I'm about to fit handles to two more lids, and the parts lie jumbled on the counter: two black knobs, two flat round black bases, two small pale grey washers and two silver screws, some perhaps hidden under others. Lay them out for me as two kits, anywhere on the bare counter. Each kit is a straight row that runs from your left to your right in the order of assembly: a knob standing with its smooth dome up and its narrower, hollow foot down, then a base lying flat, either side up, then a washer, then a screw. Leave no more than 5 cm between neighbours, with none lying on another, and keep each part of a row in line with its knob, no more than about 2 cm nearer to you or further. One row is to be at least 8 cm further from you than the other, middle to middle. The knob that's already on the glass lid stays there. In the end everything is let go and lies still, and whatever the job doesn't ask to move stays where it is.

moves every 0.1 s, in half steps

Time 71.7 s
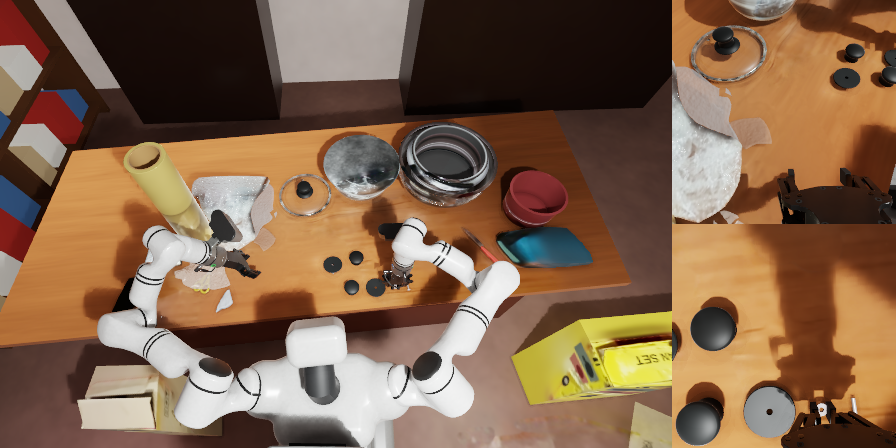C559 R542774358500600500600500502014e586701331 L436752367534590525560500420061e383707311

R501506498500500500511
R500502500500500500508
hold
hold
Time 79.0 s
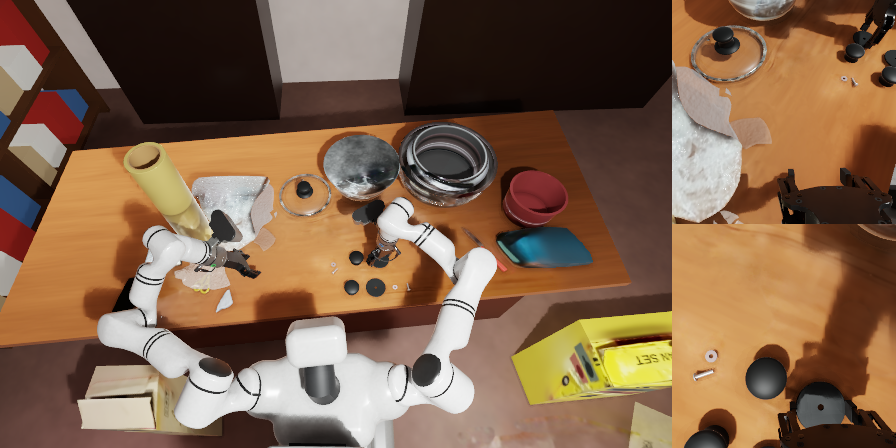C559 R531772381495599511585498552061e575699338 L436752367534590525560500420061e383707311

R455444496497500498500
R417450490494498498463
R401464486492500497463
R387482482492498497475
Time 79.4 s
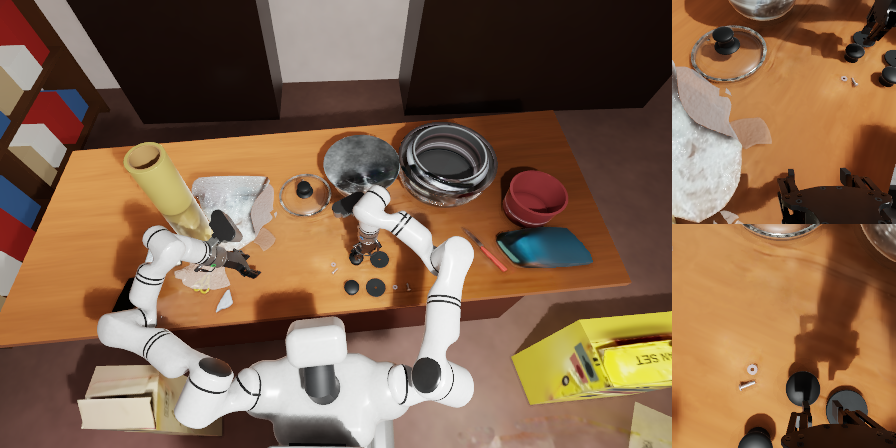C559 R519763380498600507586498551031e561693342 L436752367534590525560500420061e383707311

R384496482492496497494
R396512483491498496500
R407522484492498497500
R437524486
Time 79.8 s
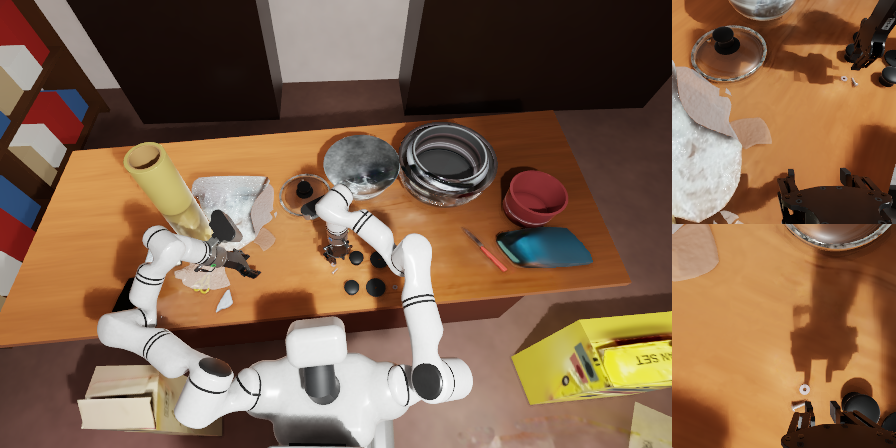C559 R497765377499600501586500552025e538691343 L436752367534590525560500420061e383707311

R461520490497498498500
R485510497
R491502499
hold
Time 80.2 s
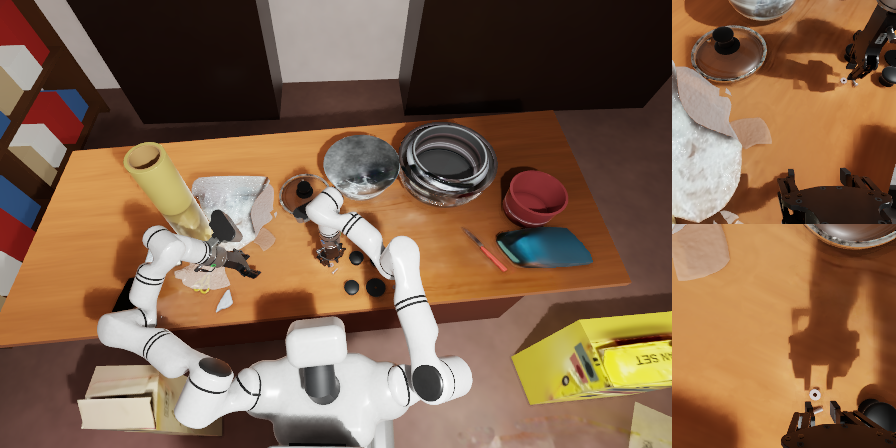C559 R494768376501600500585500552025e532692341 L436752367534590525560500420061e383707311

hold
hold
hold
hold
